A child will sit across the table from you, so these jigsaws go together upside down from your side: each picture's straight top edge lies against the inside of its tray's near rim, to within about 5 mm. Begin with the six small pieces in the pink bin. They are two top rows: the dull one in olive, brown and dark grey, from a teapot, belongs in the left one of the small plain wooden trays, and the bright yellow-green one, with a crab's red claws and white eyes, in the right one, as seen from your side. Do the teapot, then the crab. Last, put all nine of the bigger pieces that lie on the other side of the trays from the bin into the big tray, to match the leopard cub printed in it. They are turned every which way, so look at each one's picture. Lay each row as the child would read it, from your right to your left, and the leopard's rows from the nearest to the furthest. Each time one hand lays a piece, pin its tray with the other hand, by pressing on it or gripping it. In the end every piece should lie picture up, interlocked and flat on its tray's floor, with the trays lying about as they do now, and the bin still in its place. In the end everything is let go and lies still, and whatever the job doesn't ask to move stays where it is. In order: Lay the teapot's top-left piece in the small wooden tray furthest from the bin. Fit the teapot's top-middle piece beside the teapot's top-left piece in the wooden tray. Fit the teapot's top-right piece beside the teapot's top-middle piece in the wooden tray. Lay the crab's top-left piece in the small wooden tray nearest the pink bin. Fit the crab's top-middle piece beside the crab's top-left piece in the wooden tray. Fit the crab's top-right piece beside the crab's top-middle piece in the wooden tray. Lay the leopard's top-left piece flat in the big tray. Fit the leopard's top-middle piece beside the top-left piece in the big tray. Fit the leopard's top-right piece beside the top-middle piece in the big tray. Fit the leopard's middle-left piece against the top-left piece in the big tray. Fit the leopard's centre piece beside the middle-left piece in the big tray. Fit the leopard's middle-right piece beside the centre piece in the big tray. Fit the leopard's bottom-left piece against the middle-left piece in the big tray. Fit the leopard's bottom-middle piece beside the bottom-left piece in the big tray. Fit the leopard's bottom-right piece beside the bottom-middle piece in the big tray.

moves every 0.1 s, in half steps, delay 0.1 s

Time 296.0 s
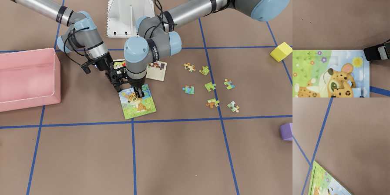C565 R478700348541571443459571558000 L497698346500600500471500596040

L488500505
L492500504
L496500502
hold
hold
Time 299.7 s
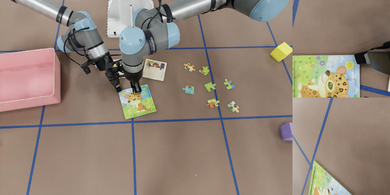C565 R478700348541571443459571558000 L494689347500600500471500596053

L504492498
L504500498
L502506498
L500508498
L500508500
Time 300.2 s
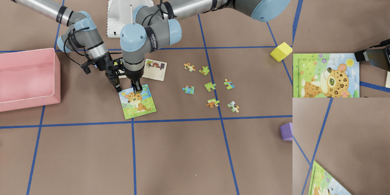C565 R478700348541571443459571558000 L495686347500600500471500596053

L500508500
L498506500
hold
hold
hold
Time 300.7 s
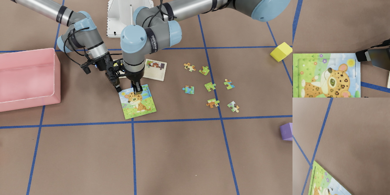C565 R478700348541571443459571558000 L495687347500600500471500596053

L498498504
L498496502
L498496502
L498496500
hold
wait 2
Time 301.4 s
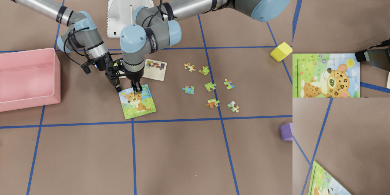C565 R478700348541571443459571558000 L494687347500600500471500596053

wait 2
L500500500500500500460
L500500500500500500460
L500500500500500500460
hold
L500500500500500500461
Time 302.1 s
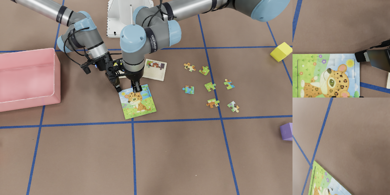C565 R478700348541571443459571558000 L494687347500600500471500596031

L500500500500500500477
L500500500500500500487
L500500500500500500487
hold
hold
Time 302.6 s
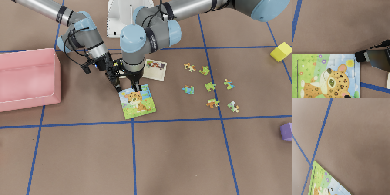C565 R478700348541571443459571558000 L494687347500600500471500596000

hold
L500522500
L500564500
L502586500
L502578502
L502556502
L502532502
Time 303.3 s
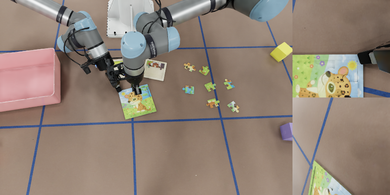C565 R478700348541571443459571558000 L495694347500600500471500596000

L500516502
L500508500
hold
hold
L500494500
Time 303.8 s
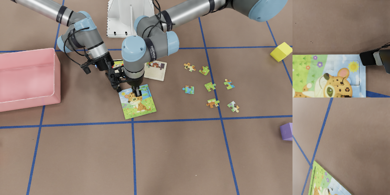C565 R478700348541571443459571558000 L495698347500600500471500596000

L500494500
L500494500
L500494500
hold
hold
hold
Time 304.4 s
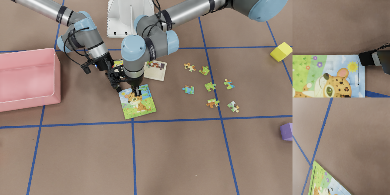C565 R478700348541571443459571558000 L494697347500600500471500596000

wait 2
L502504498
L500508500
L500510500
L500510500
L500510502
L498510502
L498510504
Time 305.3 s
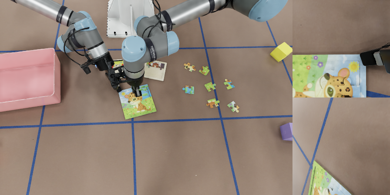C565 R478700348541571443459571558000 L495698347500600500471500596000

L496510504
L496510506
L496510506
L496510504
L496508504
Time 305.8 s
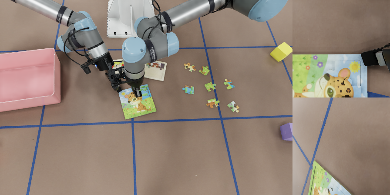C565 R478700348541571443459571558000 L495700347500600500471500596000

L496506504
L494504504
L494502504
L494502504
L496502504
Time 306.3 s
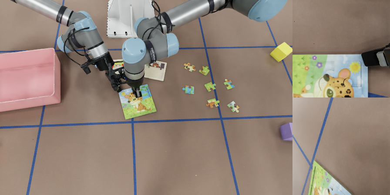C565 R478700348541571443459571558000 L495700347500600500471500596000

L498500502
L500500502
L500502502
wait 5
L504502498
L506502498
L506502498
L506502498
L506502498
L506502498
L506502498
L506502498
L506502498
L506502498
L506502498
L506502498
L506502498
L506502498
L506502498
L506502498
L508500498
L508500496
L508500496
L508500496
L508500496
L508500496
L508502496
L508502496
L508502496
L508502496
L504498496
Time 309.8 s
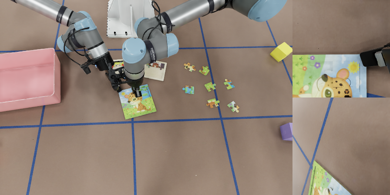C565 R478700348541571443459571558000 L495701347500600500471500596000

L502498496
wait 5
L496500502
L496500504
L496500504500502500500
L494502504
L494502504
L494502506
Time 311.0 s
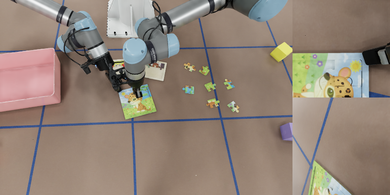C565 R478700348541571443459571558000 L496701347500600500471500596000

L496502506
L498502504
L498502504
L498502504
L498502504
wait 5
L500502500500504500500
L498502502
hold
hold
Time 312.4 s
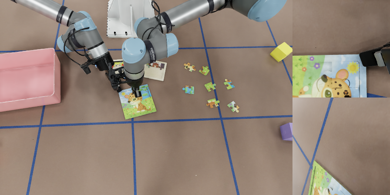C565 R478700348541571443459571558000 L495701347500600500473500596000

hold
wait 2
L508484504
L528446507
L547408512
L555396513
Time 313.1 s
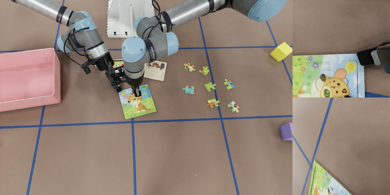C565 R478700348541571443459571558000 L495699348500600500474500597000

L548414506
L534442504
L520466501
L512482499
L506492496
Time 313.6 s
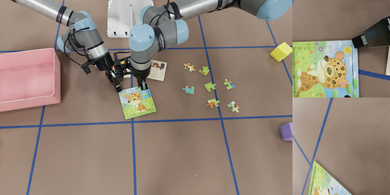C565 R478700348541571443459571558000 L501688350500600500474500597000

L502498496
L500502498
L498506498
L496506500
L496506500
L496504500
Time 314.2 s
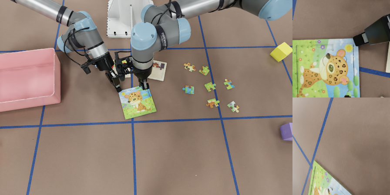C565 R478700348541571443459571558000 L502687349500600500474500596000

L496502500
L496500502
hold
hold
hold
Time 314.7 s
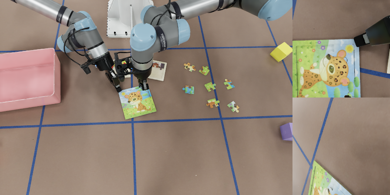C565 R478700348541571443459571558000 L502687349500600500474500596000

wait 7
L520504497500502500500
L564512495500510500500
L629518493500522500500
L697520490500536500500
L752518497500546500500
L710510499500538500500
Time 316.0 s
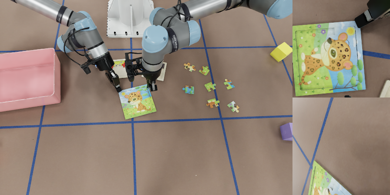C565 R478700348541571443459571558000 L515689349500600500481500598000

L726502510500542500500
L723492519500542500500
L715484525500542500500
L679482523500534500500
L623484518500524500500
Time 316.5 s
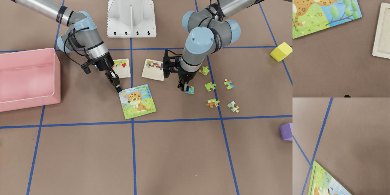C565 R478700348541571443459571558000 L549690351500600500503500600000

L574488510500514500500
L540494504500508500500
L518496501
L508498498
L504498498
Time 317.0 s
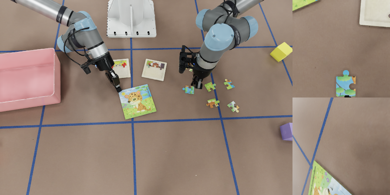C565 R478700348541571443459571558000 L561689353501600500512500599000

hold
hold
L500500500500500500540
L498500500500500500540
L498500500500500500540
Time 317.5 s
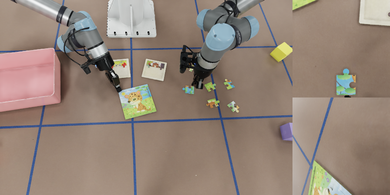C565 R478700348541571443459571558000 L561688353500600500512500599000

L498500500500500500540
L498500500500500500538
L498500500500500500521
L500500500500500500512
L500500500500500500512
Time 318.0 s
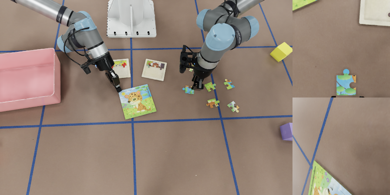C565 R478700348541571443459571558000 L561688353500600500512500599044

hold
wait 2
L504524500
L510566501
L514588503500502500500
L512578505
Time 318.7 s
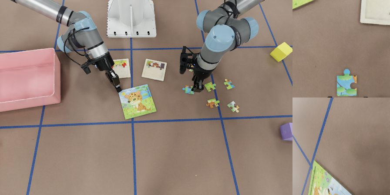C565 R478700348541571443459571558000 L562691352500600500512500599051

L510558505
L508534504
L504518502
L502510502
L502506502
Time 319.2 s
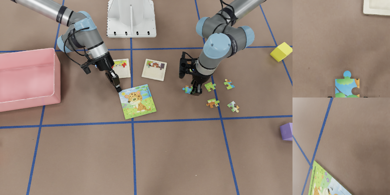C565 R478700348541571443459571558000 L563699353500600500513500599051

hold
hold
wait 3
L494504500
L486514501
L482520501
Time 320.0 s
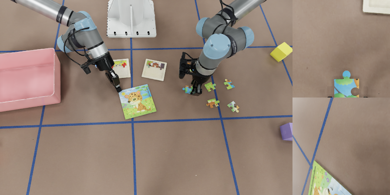C565 R478700348541571443459571558000 L563700353500600500513500599051

L482518501
L486512499
L492506500
L494502500
hold
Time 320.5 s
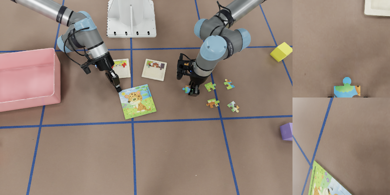C565 R478700348541571443459571558000 L561702353501600500513500599051

hold
hold
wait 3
L502500500500500500460
L504500500500500500460
L504500500500500500460
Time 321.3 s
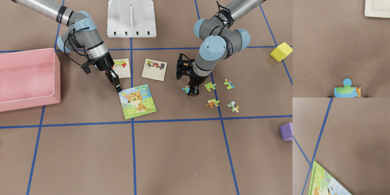C565 R478700348541571443459571558000 L561702353500600500513500599051

hold
L504502500500500500462
L504502500500500500462
L504502500500500500462
hold
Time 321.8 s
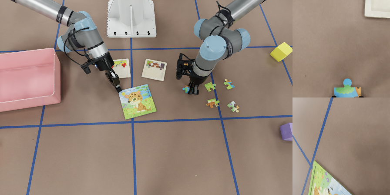C565 R478700348541571443459571558000 L561702353500600500513500599038

hold
L504500500
L504500500
L504500500
L504500500
L504502500
L504502500
L504500500
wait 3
L500498500500496498490
L492492500500484498490
L480480499500468500490
L464468496500452500490
L448456495500436502490
L440448497500426500490
L438444497500420500490
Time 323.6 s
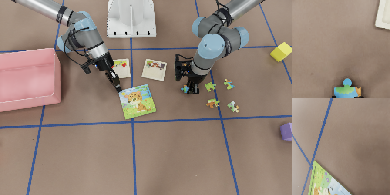C565 R478700348541571443459571558000 L558699353501600500495500600038

L440444497498422500490
L448450499498430500490
L460460500498446502490
L472474501500464502490
L482484501500480502490
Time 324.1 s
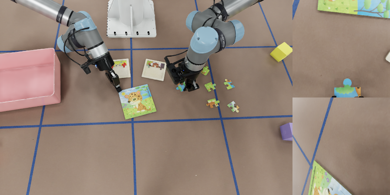C565 R478700348541571443459571558000 L550692353501600500459500591038

L488492499500490500490
L492494500
L494496500
L496496500
L496498500
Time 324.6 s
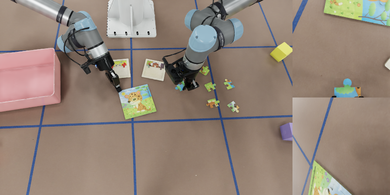C565 R478700348541571443459571558000 L549690353501600500453500588038

hold
hold
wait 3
L500502500500498500490
L494502498500492500490
L484506497500484500490
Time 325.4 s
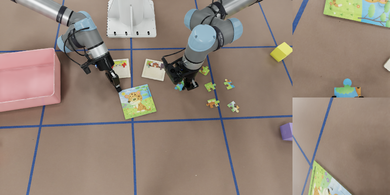C565 R478700348541571443459571558000 L548690353501600500452500588038

L472510495500474500490
L460514494500462500490
L450516491500452500490
L438518491500442500490
L430520490500434500490
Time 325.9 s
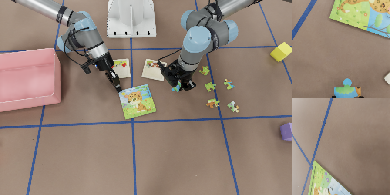C565 R478700348541571443459571558000 L543691352500600500440500580038

L420522490500426500490
L414522490500420500490
L408522491500416500490
L404520493500414500490
L402518495500414500490
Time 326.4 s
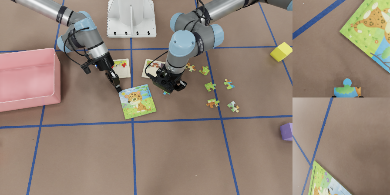C565 R478700348541571443459571558000 L532694350500600500414500551038

L402516495500414500490
L402514497500414500490
L406514499500418500490
L410512499500422500490
L418510502500428500490
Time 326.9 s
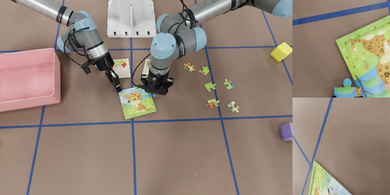C565 R478700348541571443459571558000 L517697350500600500400500509038

L426508502500436500490
L436506503500446500490
L450504501500456500490
L464502502500468500490
L476502501500480500490
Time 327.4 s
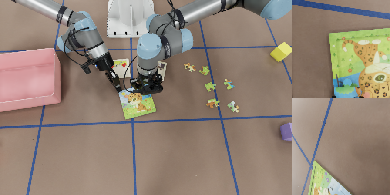C565 R478700348541571443459571558000 L506698350500600500403500478038

L486502501500488500490
L492502500
hold
hold
hold
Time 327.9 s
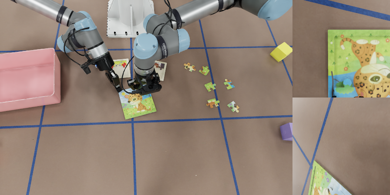C565 R478700348541571443459571558000 L504698350500600500404500471038

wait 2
L500504500
L500514500
L500518500
L500516500
L500512500
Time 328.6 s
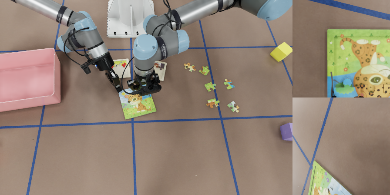C565 R478700348541571443459571558000 L504699350500600500404500471038

L500508500
L500504500
hold
hold
hold
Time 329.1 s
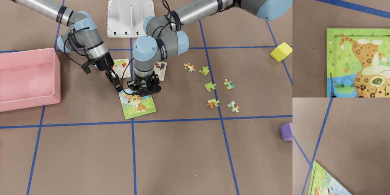C565 R478700348541571443459571558000 L504701350500600500404500471038

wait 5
L500500500500500500514
L500500500500500500513
L500500500500500500513
L500500500500500500513
L500500500500500500512
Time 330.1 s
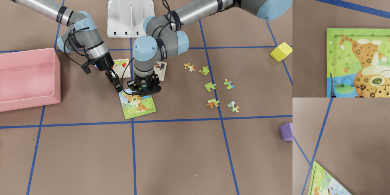C565 R478700348541571443459571558000 L504701350500600500404500471046

hold
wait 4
L500472500
L498418500
L500392500
L502404496
